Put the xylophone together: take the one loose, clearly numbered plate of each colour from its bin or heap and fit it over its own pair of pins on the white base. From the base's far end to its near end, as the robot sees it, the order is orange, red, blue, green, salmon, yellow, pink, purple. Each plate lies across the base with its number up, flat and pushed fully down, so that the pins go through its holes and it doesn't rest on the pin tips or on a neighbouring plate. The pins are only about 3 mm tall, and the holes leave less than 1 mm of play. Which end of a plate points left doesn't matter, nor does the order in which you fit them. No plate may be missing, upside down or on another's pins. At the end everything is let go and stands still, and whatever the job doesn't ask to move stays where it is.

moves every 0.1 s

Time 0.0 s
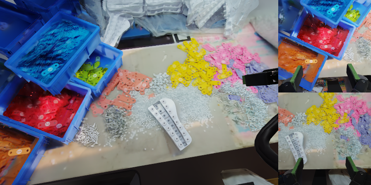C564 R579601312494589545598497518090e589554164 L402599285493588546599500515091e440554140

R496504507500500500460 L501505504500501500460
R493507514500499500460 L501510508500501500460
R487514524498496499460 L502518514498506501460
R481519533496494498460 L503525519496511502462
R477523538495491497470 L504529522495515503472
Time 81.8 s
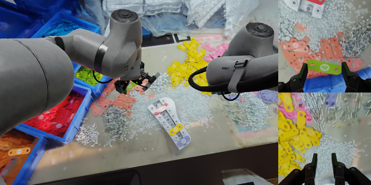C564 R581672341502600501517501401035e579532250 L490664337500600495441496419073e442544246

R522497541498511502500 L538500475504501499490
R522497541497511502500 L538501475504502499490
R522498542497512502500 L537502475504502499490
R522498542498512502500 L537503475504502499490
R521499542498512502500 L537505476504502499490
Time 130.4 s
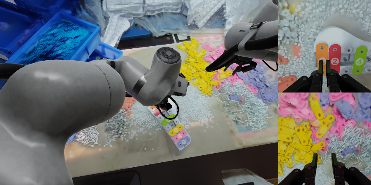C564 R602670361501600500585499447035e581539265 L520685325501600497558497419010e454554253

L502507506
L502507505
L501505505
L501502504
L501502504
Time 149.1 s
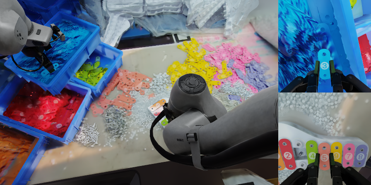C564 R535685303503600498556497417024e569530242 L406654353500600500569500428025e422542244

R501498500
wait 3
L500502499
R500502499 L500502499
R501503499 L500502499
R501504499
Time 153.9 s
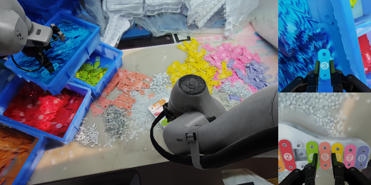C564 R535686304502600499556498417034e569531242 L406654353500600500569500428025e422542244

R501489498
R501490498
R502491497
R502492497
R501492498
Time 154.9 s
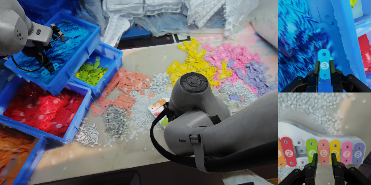C564 R535683303502600498556497417034e571530239 L406654353500600500569500428025e422542244

hold
hold
R500501502
R500501502
R500501502
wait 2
R500501501500500501475
R500501501500501502475
R500504501500501502479
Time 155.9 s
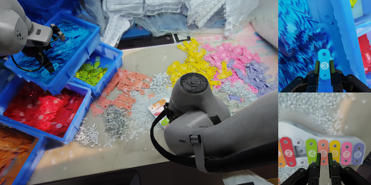C564 R535683303503600498556497417020e571530239 L406654353500600500569500428025e422542244

R500507501500501502490
R500507501
R500508501
R500508502
R500508502
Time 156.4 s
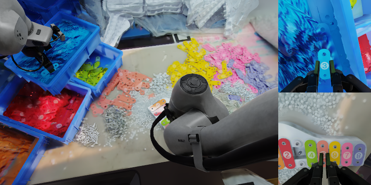C564 R535684303502600498555497417009e570530240 L406654353500600500569500428025e422542244

R499509502
R499507502
R499505502
R499504502
R499502502
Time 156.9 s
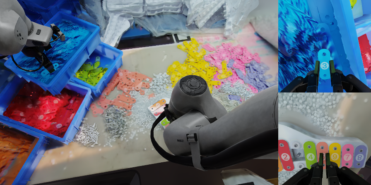C564 R535686303502600498555497417009e569531242 L406654353500600500569500428025e422542244

R499502502
R499502502
hold
hold
hold
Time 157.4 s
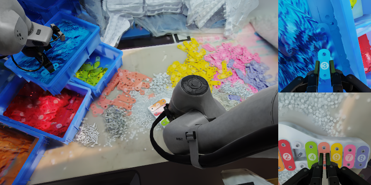C564 R535686303501600498555498417009e569531242 L406654353500600500569500428025e422542244

hold
hold
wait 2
R501494499500500500540 L500494499
R501486499500500500540 L500487499
R501481499500500500540 L500479500
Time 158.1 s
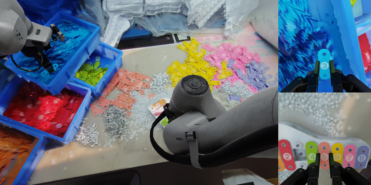C564 R535686303500600499555499417028e569531242 L406654352500600499570499428025e422541244

R502477499500500500540 L501471503
R505471499500500499536 L511460505
R508466498499500499526 L520452504
R512464499499499499516 L533454499
R516463500500499499506 L542459494
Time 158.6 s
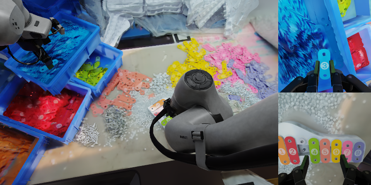C564 R535679304500600499555499416070e573529236 L410645353500600497569498428025e423540242

R520465500 L547468490
R523468500 L549476487
R526471499 L549484483
R528474498 L548487481
R530476498 L547490480502502500490
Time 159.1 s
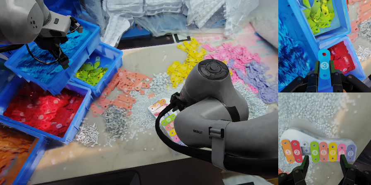C564 R542671307499600499555500416070e579528229 L428641349501600497569497428025e428537237

R530477498 L547491480503502500490
R531479498 L546492481503502500490
R531480498 L546494483504502500490
R531482498 L546495484504502500490
R531483498 L546497484505502500490
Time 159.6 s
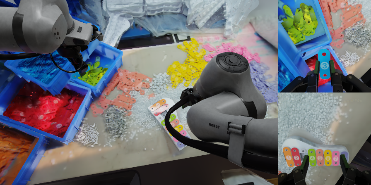C564 R551667308499600499555500417070e584528224 L445644342501600495567496426025e431536234

R531484498 L545498485505502500490
R532485498 L545498485505502500490
R532486499 L544499485504502500490
R532486499 L544499485504502500490
R532487498 L544500486504502500490
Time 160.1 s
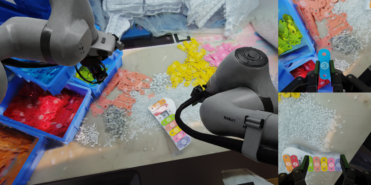C564 R561665310499600499555500417070e586528221 L461648336501600494566495425025e435535232

R531487498 L544501486505502500490
R531488499 L544502487505502500490
R531488499 L544504487505502500490
R532489499 L544505488504503500490
R532489500 L544506489504503499490
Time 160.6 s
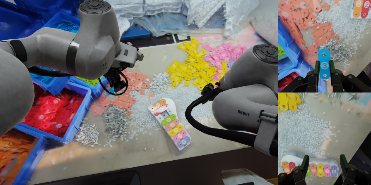C564 R570664312499600500555500417070e588528219 L477652329501600495564495423025e438535232

R532489500 L544508491504502499490
R532489501 L544510492504502499490
R531489502 L544511492504502499490
R531489502 L545512492504502499490
R532490503 L545512493504502499490
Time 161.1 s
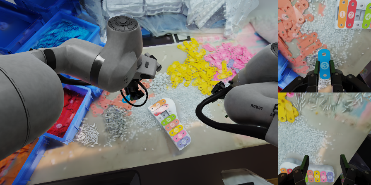C564 R580663313499600500555501417070e589528218 L492659324501600494562495422025e442537234

R532491503499499498500 L546513493504503499490
R533492503 L546513494504503499490
R533493503 L546514495504502499490
R533494503 L547514496504502499490
R533495504498499497500 L547515498504502498490
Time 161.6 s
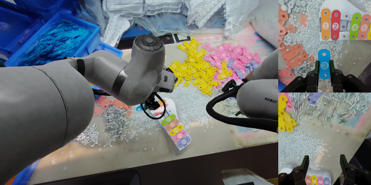C564 R590662315498600501555502417070e590529218 L506668317500600495560496420025e447540238

R533496504498499497500 L548516499504502498490
R533496505498499497500 L548517500503502498490
R525496503498499497500 L537510504503502498490
R523496503498499497500 L534510505503502497490
R522496503 L531509507503501497490
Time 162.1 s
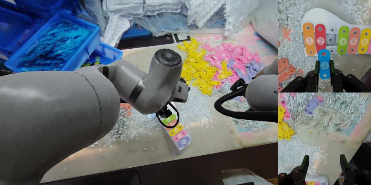C564 R598663316498600501555502417070e590528220 L518676314500600494558496419025e453545243

R522496503 L530508507503501497490
R518496502 L526503507504501497490
R517496502 L525502508504501497490
R515496502 L522501508504501497490
R515496502 L520501509503501498490
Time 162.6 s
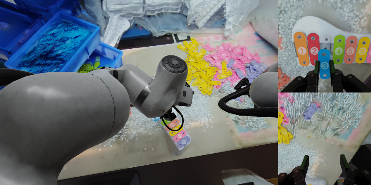C564 R602663317499600501555501417070e590528222 L522682313500600494558495418025e456548246

R514496502 L519501509503500498490
R513495501 L518500510503500497490
R512495501 L518499510504500497490
R512495501 L518499510504500497490
R512495501 L517498509504501498490
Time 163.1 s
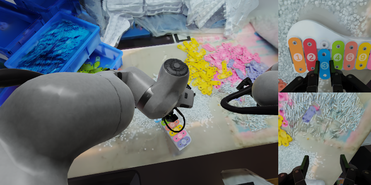C564 R604663318499600500556501417070e590528223 L525686312500600494558495418025e457550248

R510496501 L516495509504501498490
R509496501 L514493510504500498490
R507495501 L513493510504500498490
R507495501 L512493510503500498490
R506495501 L512493510503500497490e498501503
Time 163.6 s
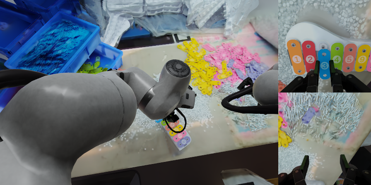C564 R605663318499600500556501417070e590528224 L525686313500600495558496418025e458551248

R506495500 L512493509503500497490
R506495500 L511493508503500498490
R504496498 L508494505
R502497498 L504496502
R500498498 L501498500
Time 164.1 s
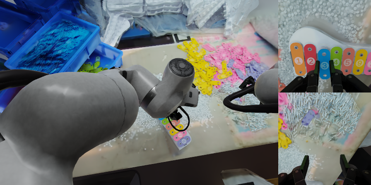C564 R607662318500600500556499417070e590528224 L529684315502600498557497418025e458551248

R499499498
L498500500
L498500499
hold
hold
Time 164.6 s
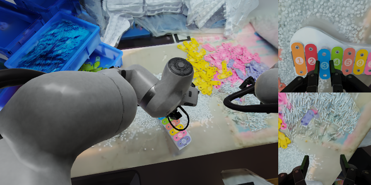C564 R607662318501600499556499417070e590528224 L529684315502600498558497418025e458551249

hold
hold
hold
hold
hold
hold
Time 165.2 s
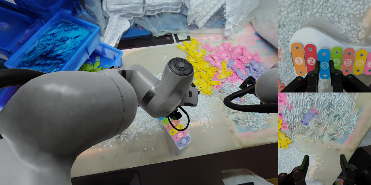C564 R607662318501600499556499417070e590528223 L529684315502600498558497418025e458551249

L500500501500502500490
L502500503500504500490
L503500503500504500490
L503500503500503500490
L503500503
L502500503
L502500503
L502500503
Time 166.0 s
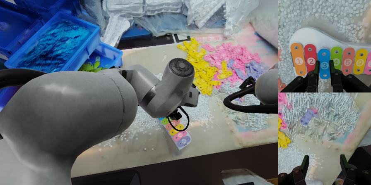C564 R607662318500600499556499417070e590528223 L529684315502600498556497417025e458551249

L502500503
L502500503
L502500502
hold
hold
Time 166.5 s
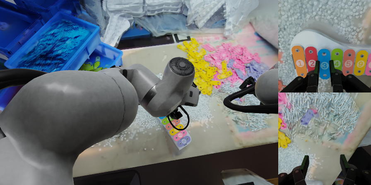C564 R607662318500600499556499417070e590528223 L529684316502600498555497416025e458552249

hold
hold
hold
L500501499
L500502499
L500503499
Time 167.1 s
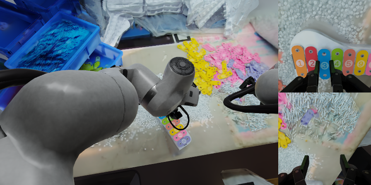C564 R607662318500600499556499417070e590528223 L529684316502600498555497416025e458552249

L500504499
L500504499
L500503500
L501503500
L501503501
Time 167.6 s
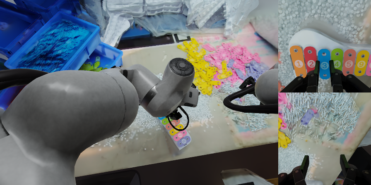C564 R607662318500600499556499417070e590528223 L529685316501600497555497416025e458553250

L501503501
L501502501
L501502501
L501502501
L501502501
L501502501
L501501501
L501501501
L501501501
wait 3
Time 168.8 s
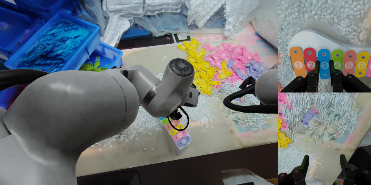C564 R607662318500600500556499417070e590528223 L529686316502600497555497416025e458553250

hold
L499500500500500501514
L499500500500500501510
L499500500500500501510
hold
